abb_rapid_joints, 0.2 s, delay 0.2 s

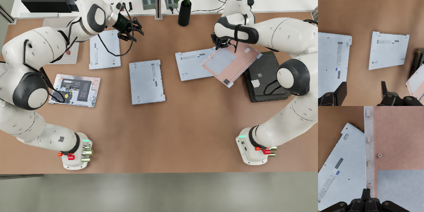R joints 23 12 -5 -115 2 123 65, 543 -351 207, -6 -3 -100, -74 -67 7, 2. L joints -14 8 -16 -110 -39 130 -19, 535 120 347, -2 -61 -79, 24 -77 59, 56. Camera -151 20 1221, 31 0 -95, -3 -100 -1
T_ROB_R: MoveAbsJ [22.7,12.5,-5.4,-115.0,2.0,123.0,64.6], vmax, fine, tool0;
T_ROB_R: g_MoveTo 1.5;
T_ROB_L: MoveAbsJ [-14.2,8.4,-15.8,-109.8,-38.8,129.8,-19.1], vmax, fine, tool0;
T_ROB_L: g_MoveTo 56.4;

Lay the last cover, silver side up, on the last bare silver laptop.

T_ROB_R: MoveAbsJ [25.3,20.7,-5.7,-100.0,3.0,115.8,79.7], vmax, fine, tool0;
T_ROB_R: g_MoveTo 0.1;
T_ROB_L: MoveAbsJ [-15.6,5.3,-18.4,-115.0,-47.5,135.6,-12.8], vmax, fine, tool0;
T_ROB_L: g_MoveTo 55.8;
